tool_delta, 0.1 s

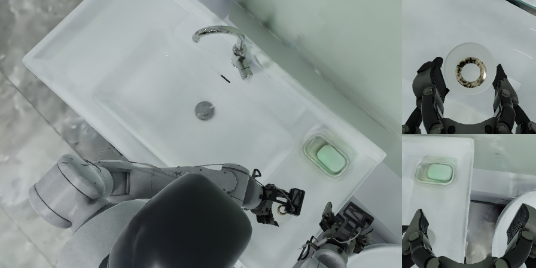R 390 1349 112, 49 57 66, 80 1 -60, 121. L 221 1465 141, 59 79 -17, -27 0 -96, 70. Camera 1518, 0 97 24, 100 0 0

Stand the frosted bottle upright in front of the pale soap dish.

L500500500500500500467
